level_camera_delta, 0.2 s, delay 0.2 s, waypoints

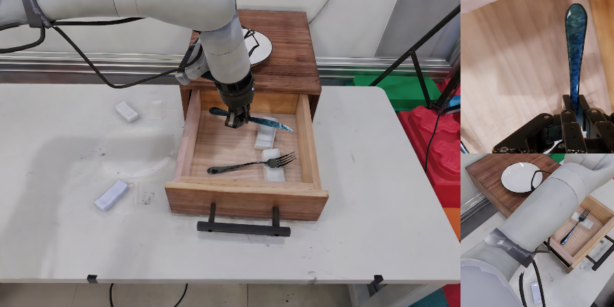R 43 537 563, 18 93 32, 34 -37 86, 11. Camera 622, 1 77 64, 100 -1 0

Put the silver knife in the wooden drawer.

R498518500501501499489
